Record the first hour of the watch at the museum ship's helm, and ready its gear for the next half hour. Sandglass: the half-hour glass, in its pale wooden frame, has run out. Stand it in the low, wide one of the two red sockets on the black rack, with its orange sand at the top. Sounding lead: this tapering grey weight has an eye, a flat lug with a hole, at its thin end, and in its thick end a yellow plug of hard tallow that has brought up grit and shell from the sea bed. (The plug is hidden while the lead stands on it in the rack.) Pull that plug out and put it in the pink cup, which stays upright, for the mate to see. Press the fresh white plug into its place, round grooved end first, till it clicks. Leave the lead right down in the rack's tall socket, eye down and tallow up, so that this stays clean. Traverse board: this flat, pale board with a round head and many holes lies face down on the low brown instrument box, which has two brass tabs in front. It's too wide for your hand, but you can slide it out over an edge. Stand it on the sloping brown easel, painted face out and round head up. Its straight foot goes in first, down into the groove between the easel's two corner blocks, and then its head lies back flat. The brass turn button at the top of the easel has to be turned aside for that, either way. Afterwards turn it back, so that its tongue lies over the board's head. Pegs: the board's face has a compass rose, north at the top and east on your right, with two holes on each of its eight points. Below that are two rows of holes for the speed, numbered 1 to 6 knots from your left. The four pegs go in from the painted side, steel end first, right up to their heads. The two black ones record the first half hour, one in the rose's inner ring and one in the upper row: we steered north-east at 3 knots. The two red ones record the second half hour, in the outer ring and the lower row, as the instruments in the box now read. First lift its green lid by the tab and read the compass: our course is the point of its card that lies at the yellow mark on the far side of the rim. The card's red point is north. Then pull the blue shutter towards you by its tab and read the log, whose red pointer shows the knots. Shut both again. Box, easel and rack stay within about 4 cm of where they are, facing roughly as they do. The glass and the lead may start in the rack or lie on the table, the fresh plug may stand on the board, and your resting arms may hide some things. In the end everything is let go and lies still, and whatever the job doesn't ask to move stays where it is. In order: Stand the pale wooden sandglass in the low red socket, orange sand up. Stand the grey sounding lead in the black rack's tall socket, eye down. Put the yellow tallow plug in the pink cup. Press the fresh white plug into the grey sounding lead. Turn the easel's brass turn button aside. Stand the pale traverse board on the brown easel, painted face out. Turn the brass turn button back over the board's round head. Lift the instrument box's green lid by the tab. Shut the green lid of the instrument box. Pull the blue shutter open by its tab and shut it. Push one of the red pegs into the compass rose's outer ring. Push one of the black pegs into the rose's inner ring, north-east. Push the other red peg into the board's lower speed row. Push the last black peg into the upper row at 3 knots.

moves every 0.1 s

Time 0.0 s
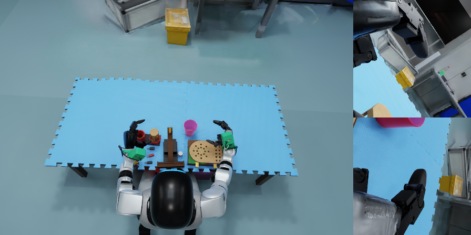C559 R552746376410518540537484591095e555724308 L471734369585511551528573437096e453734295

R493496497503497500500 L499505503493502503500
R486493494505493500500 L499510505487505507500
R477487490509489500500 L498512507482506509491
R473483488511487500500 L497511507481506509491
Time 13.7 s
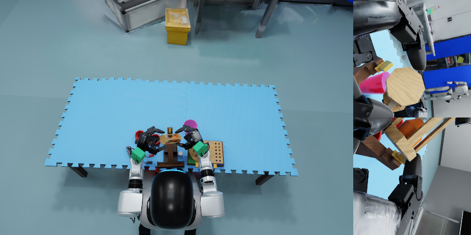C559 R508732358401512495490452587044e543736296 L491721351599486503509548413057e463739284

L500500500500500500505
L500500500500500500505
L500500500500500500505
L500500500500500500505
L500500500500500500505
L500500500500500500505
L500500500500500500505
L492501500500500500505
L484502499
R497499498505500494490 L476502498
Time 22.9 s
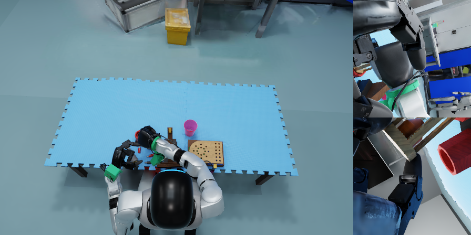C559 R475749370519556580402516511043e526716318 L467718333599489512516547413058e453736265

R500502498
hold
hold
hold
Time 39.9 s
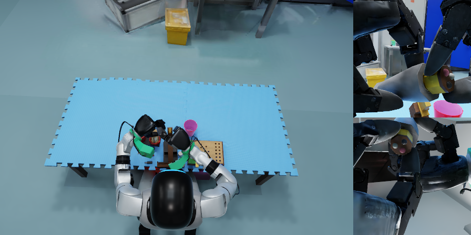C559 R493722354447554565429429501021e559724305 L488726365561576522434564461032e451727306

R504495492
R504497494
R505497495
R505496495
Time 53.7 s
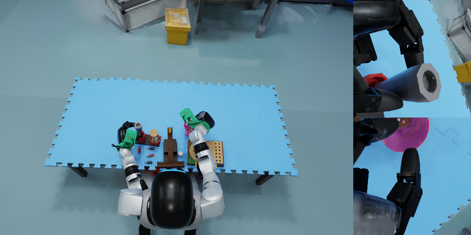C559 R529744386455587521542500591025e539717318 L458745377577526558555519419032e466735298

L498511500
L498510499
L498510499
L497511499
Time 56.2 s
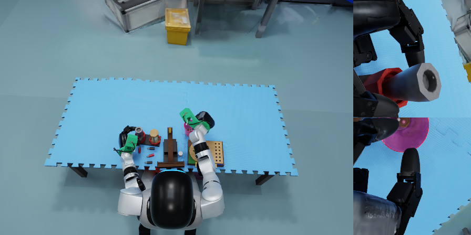C559 R529744386455587521542500591025e539717318 L458756377576526559556519419043e462734300

L500500500500500500507
L500499501500500500506
L500499500500500500505
L500500500500500500505
L500500500500500500505
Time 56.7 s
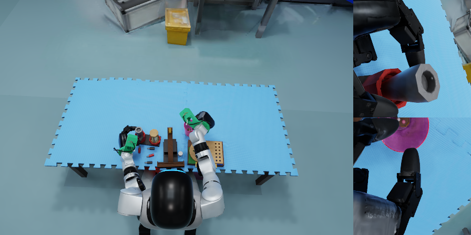C559 R529744386455587521542500591025e539717318 L458755377576526559556519420046e462734300

L501501500500500500505
L501501500
hold
hold
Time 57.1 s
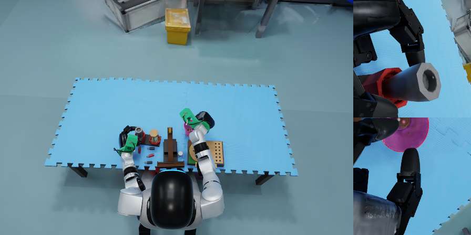C559 R529744386455587521542500591025e539717318 L458756377576526559556519419046e462734300

hold
hold
L492500494
L484500489
L479496484
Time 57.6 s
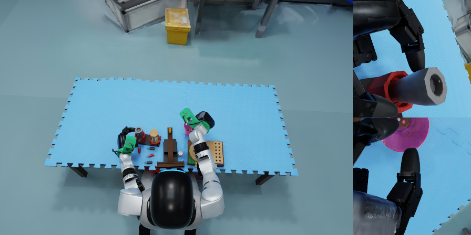C559 R529744386455587521542500591025e539717318 L455756374576526559556519419046e461735298

L477492484501501501500
L482486485502502503500
L486481486503504505500
L497475485505506507500
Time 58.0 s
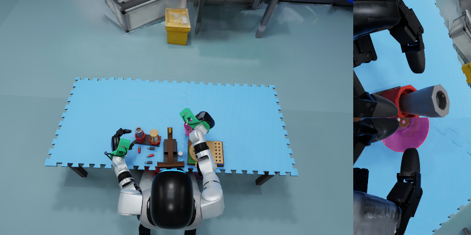C559 R529744386455587521542500591025e539717318 L450751370577527557552523418046e460736294

L506471485506508508500
L520471486506509508500
L530475486505510508500
L526483489503508507500
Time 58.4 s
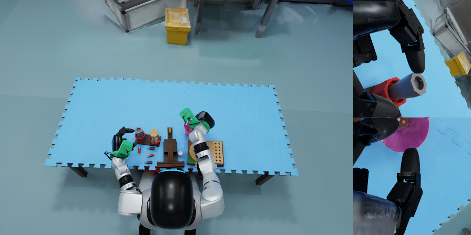C559 R529744386455587521542500591025e539717318 L456742365581530551541533415046e462738289

L527495487501507507496
Re500500500 L518502491499504504500e503503489
L524508487499505505500
Re500500500 L515504492500504503500e500502489
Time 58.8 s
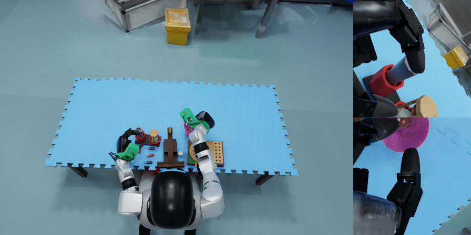C559 R529744386455587521542500591025e539717318 L463742361582534546534536413046e464739285

Re500500500 L510502494500503502500e497501492
L514504492500504503500
Re500500500 L513505492499502502500e499501489
L520510487499504504500
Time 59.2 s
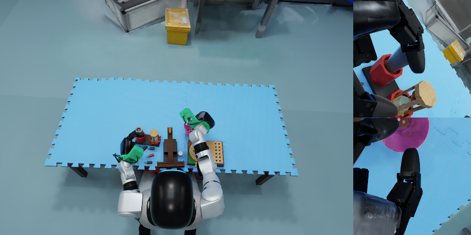C559 R529744386455587521542500591025e539717318 L468744359582537543530537412046e464739282

Re500500500 L514508491499503504500e499501489
Re500500500 L509505494499502502500e496500492
L514508491499504503500
Re500500500 L512508491498503502500e498500490
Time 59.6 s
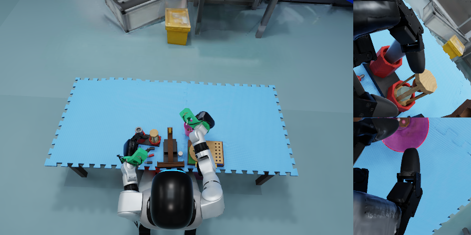C559 R529744386455587521542500591025e539717318 L472746356582541540525537410046e463739279

Re500500500 L508506493e496500492
L514508490499503504500
L512509490498503503500
Re500500500 L508506492e499500492
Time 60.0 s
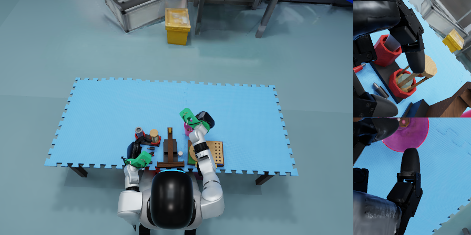C559 R529744386455587521542500591025e539717318 L476748354583543537521536409046e463739276

L514508490498504504500
L523515484497507507500
Re500500500 L519513487497506506500e500499490
L522513487498507507500
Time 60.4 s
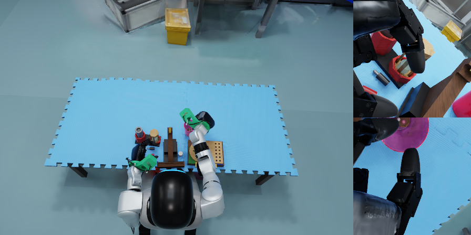C559 R529744386455587521542500591025e539717318 L481751350582549530513536407046e463739274

L523512486499509511495
L525515483499511516495
L519508487502512519494
L511504492504511520500
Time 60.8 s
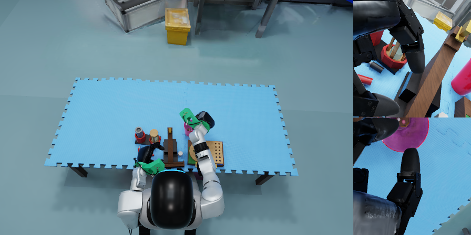C559 R529744386455587521542500591025e539717318 L489754346577561521496538407043e463739273

L504499495505510520495
L502496496505510520500
L501492497506509520495
L501489498507509521500
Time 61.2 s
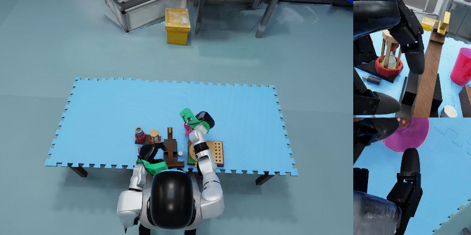C559 R529744386455587521542500591025e539717318 L491752345561578517471542414039e459739275

L508493500506510520506
L515497502505510520500
L521505503503510520500
L523510503502510521500
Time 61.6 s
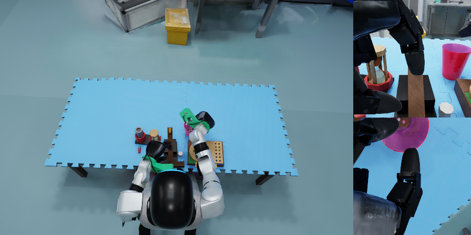C559 R529744386455587521542500591025e539717318 L497750346543589517450539423037e458739280

L523513505502509521500
L524514506502509521500
L521514507504507521500
L519515507504506522500
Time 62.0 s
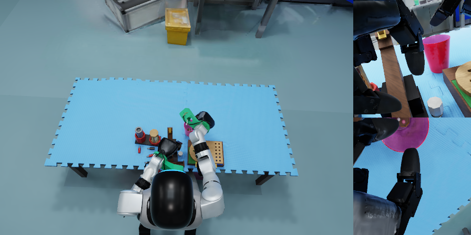C559 R529744386455587521542500591025e539717318 L506754349522596518432529432037e462738288

L517515506506504521500
L516514505508503521500
L513513504508501518500
L510511505509500516500
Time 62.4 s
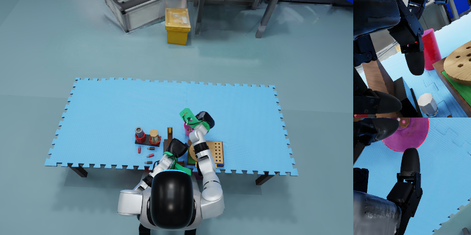C559 R529744386455587521542500591025e539717318 L512758351500596527423518438037e466737292

L507511505508499513500
L504511505507499512500e502496511
L503510504505499508500e499496511
L502510503503499505500
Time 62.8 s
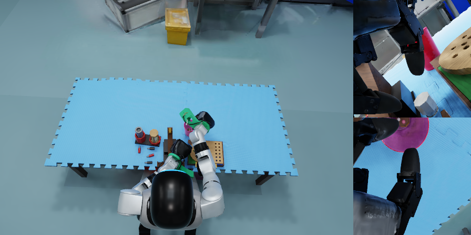C559 R529744386455587521542500591025e539717318 L513761352487592536421512440037e467736295

L502511500501499501500
L501509502501499501500
L502508502502499501500
L502507502502499501500e501497508
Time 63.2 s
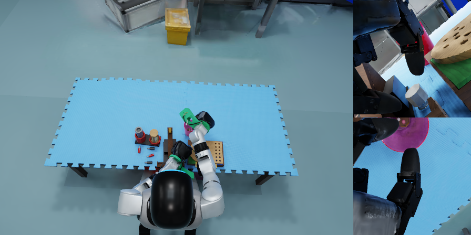C559 R529744386455587521542500591025e539717318 L514765353485592537420511441037e468736296

L501504502e498496509
L500502500
L501502499
hold
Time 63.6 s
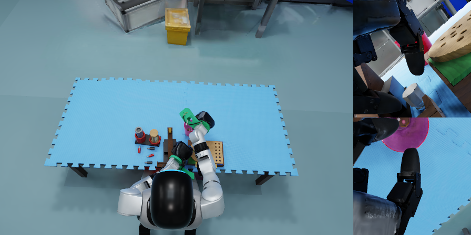C559 R529744386455587521542500591025e539717318 L514766353484591539420511441037e467735298

hold
hold
hold
hold
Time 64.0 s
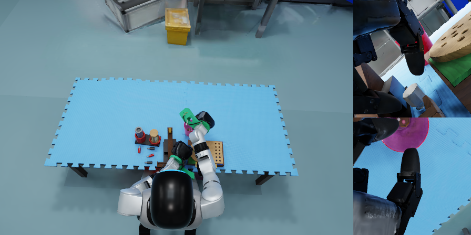C559 R529744386455587521542500591025e539717318 L514766353484591539420511441037e468735298

hold
hold
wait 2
L499503500
L499506500
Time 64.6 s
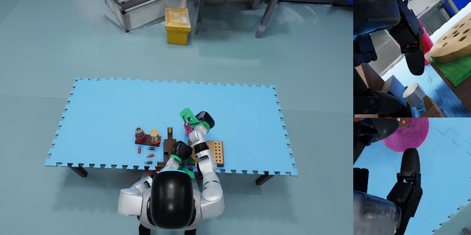C559 R529744386455587521542500591025e539717318 L514766353484591539421512440037e468735298

L499508501
L499508501
L499507501
L499506501
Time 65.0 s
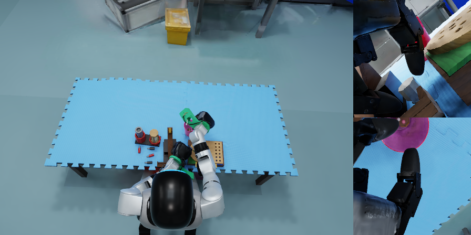C559 R529744386455587521542500591025e539717318 L514769354484591538421512440037e468735298

L500504500
L500502500
L500501500500500500490
hold
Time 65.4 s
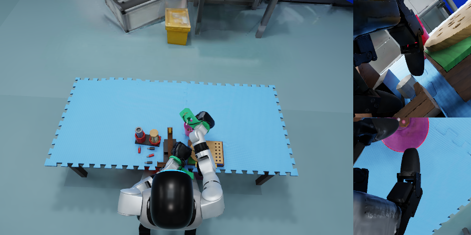C559 R529744386455587521542500591025e539717318 L513769354484591538421512440033e469735298

L500500500500500500467
L501500500500500500471
L501500500500500500481
L500500500500500500481
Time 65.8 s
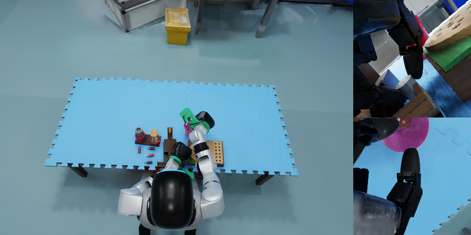C559 R529744386455587521542500591025e539717318 L514770354484591538421512440022e469735298

L499500500500500500481
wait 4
L499489500
L499478499
L498473498
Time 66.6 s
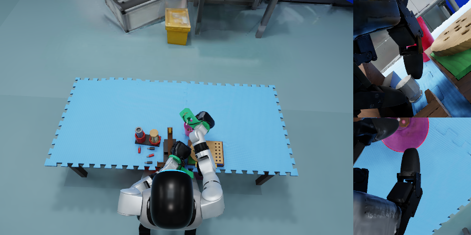C559 R529744386455587521542500591025e539717318 L513767354484591537421511439022e467735298

L499473498501502500490
L497476498501503500490
L495478498501504500490
L492480497501503500490e482495506
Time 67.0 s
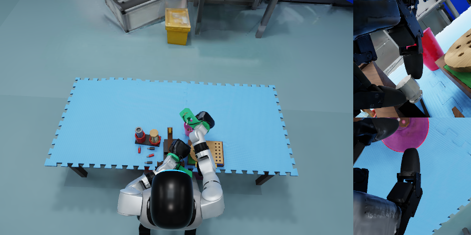C559 R529744386455587521542500591025e539717318 L511759353485591538419511442022e462734299

L490480497501503499490e481494506
L487480496
L486479496500503498490
L477475500500503498490
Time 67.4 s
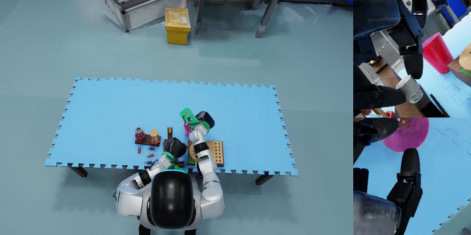C559 R529744386455587521542500591025e539717318 L506752351487591539417511445022e454732300

L470471505500503498490
L466471509501502498490
L466474512501502498490
L465476514502501498490
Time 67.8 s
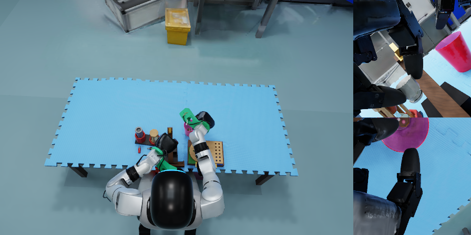C559 R529744386455587521542500591025e539717318 L494745354488592538416511447022e444727300

L476482512
L476483516
L472483521501500498490
L463482526
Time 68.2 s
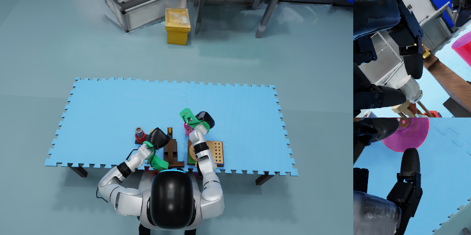C559 R529744386455587521542500591025e539717318 L485740358490591539415512449022e438721301

L474487519
L475487519
L471486523
L464483527501498500490
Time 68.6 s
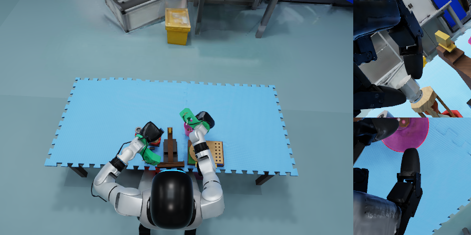C559 R529744386455587521542500591025e539717318 L477737364490592539414512450022e435716303

L462484527
L463485525
L467487522501497499490
L471491519501497499490
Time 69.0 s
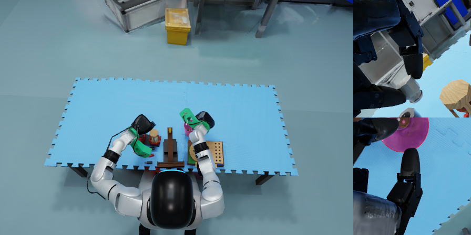C559 R529744386455587521542500591025e539717318 L467735372489592538414511450022e434711305

L474494516501496499490
L476496514501496499490
L480496511501497499490
L484498508
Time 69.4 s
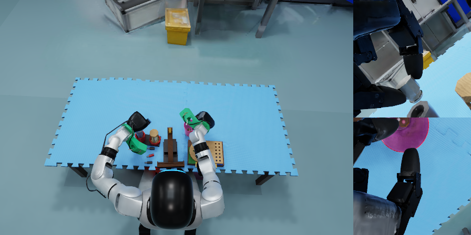C559 R529744386455587521542500591025e539717318 L462736375490592537415511448022e434709307

L488500506
L490501506502497500490
L491502506502497500490
L492502505
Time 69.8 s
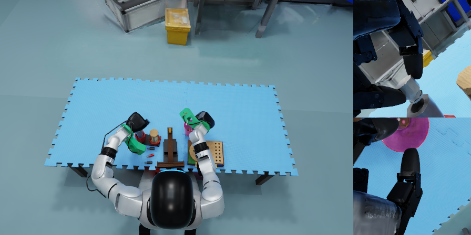C559 R529744386455587521542500591025e539717318 L461738376489592537415511448022e434709307

L492502505
L493500505
L493497505
L493495504
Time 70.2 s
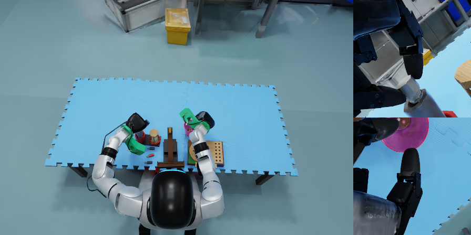C559 R529744386455587521542500591025e539717318 L460740376489592537415510448022e435710308

L494494504
L494494504
L494494504
L495494503
L497495503
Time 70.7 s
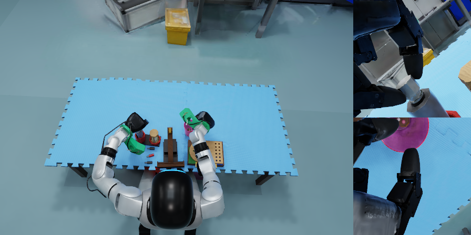C559 R529744386455587521542500591025e539717318 L459740376489592538416511447022e435710307

L498496502
L499497501
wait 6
L500501500499500499490
L500502499500500498490
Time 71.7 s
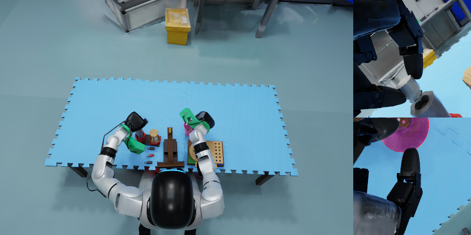C559 R529744386455587521542500591025e539717318 L459739377489592538416512446022e435710308

L500502499
L501502499
L501504499
L501506499
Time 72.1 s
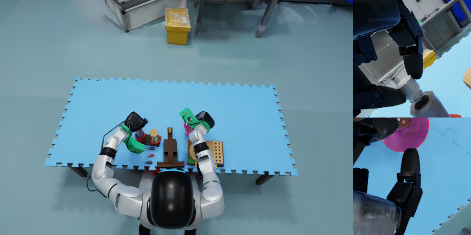C559 R529744386455587521542500591025e539717318 L459739377490592539417513447022e435710307

L500508499
L500510499
L500512499
L501514498
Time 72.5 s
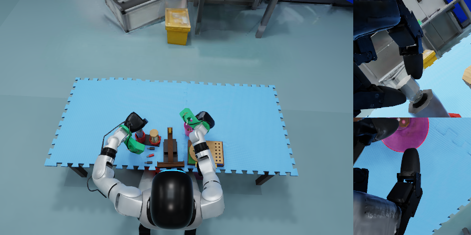C559 R529744386455587521542500591025e539717318 L459740377490591539417514446022e435710307

L501514498
L501513498
L501510498
L501508498
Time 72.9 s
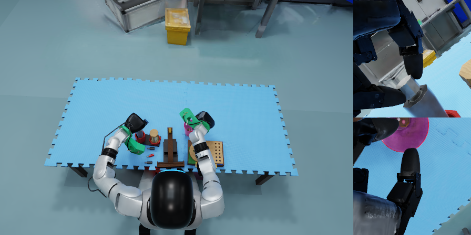C559 R529744386455587521542500591025e539717318 L459742377491591540417515446022e435711308

L501508497
L501508497
L501508497
L501508497
L500506497
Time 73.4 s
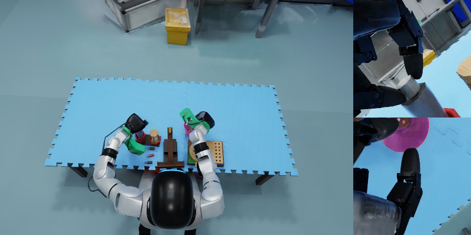C559 R529744386455587521542500591025e539717318 L459743377490591539417514446022e435711308

L500505498
L501502499
L501502499
L501502499
L500502499
L500502499
L501502499
L500502499
hold
L500502499
hold
L500501499499500500525
L500501499499500500525
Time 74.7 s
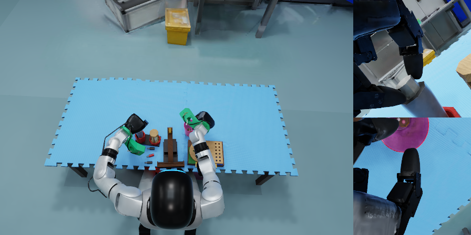C559 R529744386455587521542500591025e539717318 L459743377490592539417514447025e436711308

L500501499499500500521
L500500500500500500514
L499500500500500500510
L499501500500500500508
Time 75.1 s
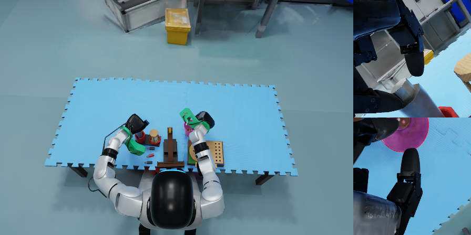C559 R529744386455587521542500591025e539717318 L459743377491592539416514447034e436711308

L499501500500500500507
L498501500499499500507
L498501500499499500506
L498501500499499500506
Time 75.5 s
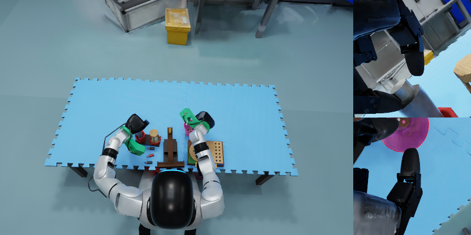C559 R529744386455587521542500591025e539717318 L460743377491592539416514448035e436711308

L498501500500499500506
L498501500500499500506
L498501500500499500505
L498501499499499500505
L498501499499499500505
L499501499500499500505
L499501499500500500505
L499501500500500500505
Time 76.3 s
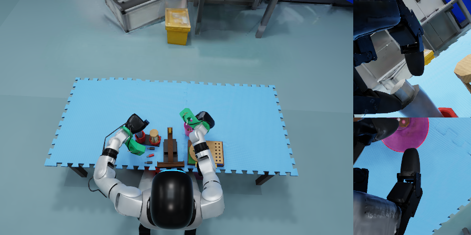C559 R529744386455587521542500591025e539717318 L459743377491592539416514447036e436711308

L498501499499500500505
L498501499499500501505
L499501499499500501505
L499501499499500501505
R509496503498497502500 L499493496499500501505
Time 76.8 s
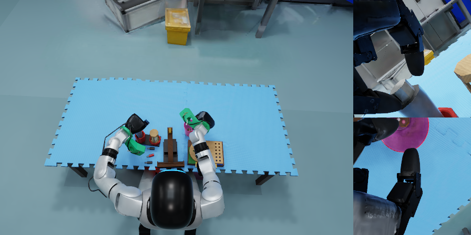C559 R529744386455587521542500591025e539717318 L459743377491592539416514447036e436711308

R517492506497495504500 L500484492499500501505
R523489507495492506500 L509474491500502500505
R522490506495491508500 L518463495503505500500
R515494503496494506500 L530463500504509502495
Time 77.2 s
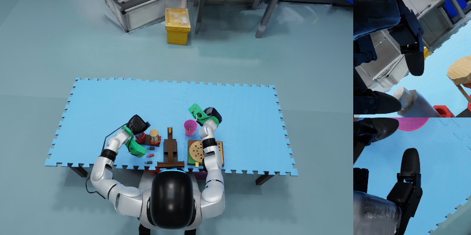C559 R538739389450585514535505594025e545712320 L462739372488593534414507449037e434710306

R505499500498497504500 L536467501503511504495
R498501499499499502500 L537472502503512504500
L537476500502512504493
L538476499502513505493
